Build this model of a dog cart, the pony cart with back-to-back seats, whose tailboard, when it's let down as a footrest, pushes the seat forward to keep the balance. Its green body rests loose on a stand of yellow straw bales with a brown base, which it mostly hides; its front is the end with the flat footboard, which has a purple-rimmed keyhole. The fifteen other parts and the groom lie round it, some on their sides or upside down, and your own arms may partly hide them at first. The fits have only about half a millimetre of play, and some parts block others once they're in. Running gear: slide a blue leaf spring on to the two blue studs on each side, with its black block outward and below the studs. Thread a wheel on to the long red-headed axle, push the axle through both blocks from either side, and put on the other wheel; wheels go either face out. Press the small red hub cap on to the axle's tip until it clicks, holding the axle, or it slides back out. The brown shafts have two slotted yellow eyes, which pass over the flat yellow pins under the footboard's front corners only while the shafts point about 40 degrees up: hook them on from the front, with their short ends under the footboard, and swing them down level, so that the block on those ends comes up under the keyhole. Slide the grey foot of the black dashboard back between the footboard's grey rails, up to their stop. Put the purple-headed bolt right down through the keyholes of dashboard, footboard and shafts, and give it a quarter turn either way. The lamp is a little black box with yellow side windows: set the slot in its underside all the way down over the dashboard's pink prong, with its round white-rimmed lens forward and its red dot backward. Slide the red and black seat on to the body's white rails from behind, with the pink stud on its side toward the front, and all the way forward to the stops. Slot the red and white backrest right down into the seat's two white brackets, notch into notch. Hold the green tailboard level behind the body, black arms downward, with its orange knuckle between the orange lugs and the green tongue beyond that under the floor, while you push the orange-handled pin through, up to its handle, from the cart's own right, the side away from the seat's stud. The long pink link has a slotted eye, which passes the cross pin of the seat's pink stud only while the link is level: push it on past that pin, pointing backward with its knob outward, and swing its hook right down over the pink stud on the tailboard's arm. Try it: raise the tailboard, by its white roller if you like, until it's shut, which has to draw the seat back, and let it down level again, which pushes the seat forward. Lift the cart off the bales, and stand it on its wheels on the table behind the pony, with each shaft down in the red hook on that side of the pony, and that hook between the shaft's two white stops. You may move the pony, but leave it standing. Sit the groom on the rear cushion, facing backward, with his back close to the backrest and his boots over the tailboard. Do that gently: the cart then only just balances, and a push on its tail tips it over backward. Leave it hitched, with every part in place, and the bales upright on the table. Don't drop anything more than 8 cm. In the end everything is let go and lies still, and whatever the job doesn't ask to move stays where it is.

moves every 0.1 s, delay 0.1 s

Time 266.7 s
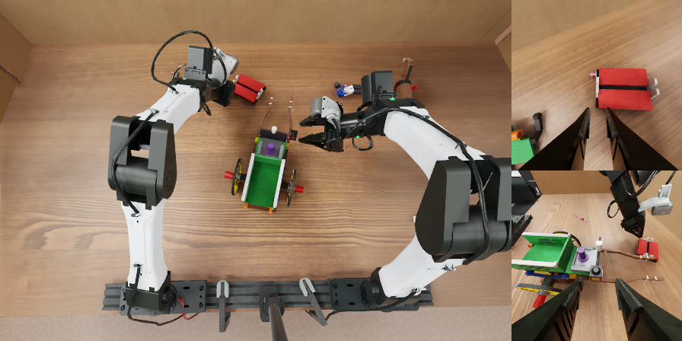C571 R525659329414550511513500599046 L478686382533576556587499451024

L508477514507503497500
L508478514507503498500
L507482511506502498500
L504488507504502499500
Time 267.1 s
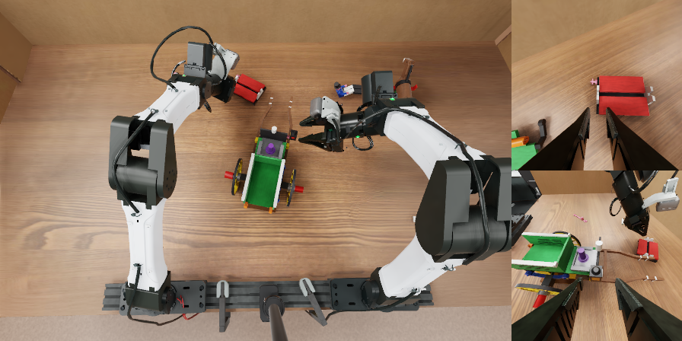C571 R525659329414550511513500599046 L478683385534574558587499450024

L503495502
L502497501
hold
hold
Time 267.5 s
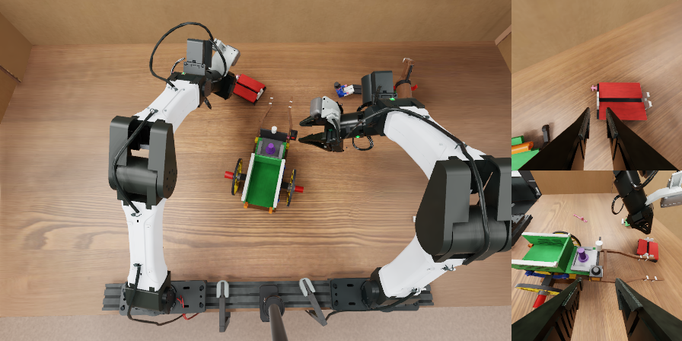C571 R525659329414550511513500599046 L479681386536572560586500449024

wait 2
L503505504
L505509508501500500500
L506514508
L505517507
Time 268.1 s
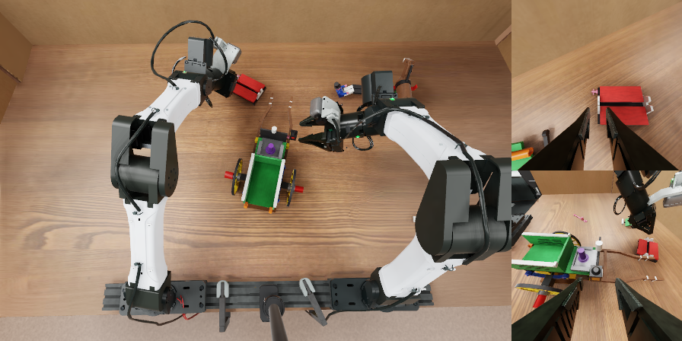C571 R525659329414550511513500599046 L480681388536571561586500448024

L504514506
L502507505
L501504505
L502504506
